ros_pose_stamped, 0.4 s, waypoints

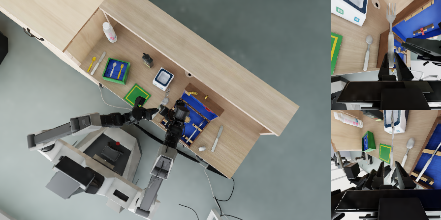R 501 -145 173, 34 66 -67, 6 -73 -68, 28. L 470 -115 144, 72 -49 -49, -1 -71 71, 15. Camera 355 -239 1499, 10 6 -99, 51 -86 0
right_pose: {position: {x: 0.5011, y: -0.1454, z: 0.1727}, orientation: {x: -0.914, y: 0.036, z: -0.170, w: 0.367}}
right_gripper: {position: 0.0276}
left_pose: {position: {x: 0.4701, y: -0.1153, z: 0.1436}, orientation: {x: 0.850, y: 0.146, z: 0.364, w: 0.353}}
left_gripper: {position: 0.0154}

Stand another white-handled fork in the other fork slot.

right_pose: {position: {x: 0.5083, y: -0.1243, z: 0.1361}, orientation: {x: -0.912, y: 0.049, z: -0.162, w: 0.373}}
right_gripper: {position: 0.0266}
left_pose: {position: {x: 0.4701, y: -0.1153, z: 0.1437}, orientation: {x: 0.850, y: 0.146, z: 0.364, w: 0.353}}
left_gripper: {position: 0.0000}
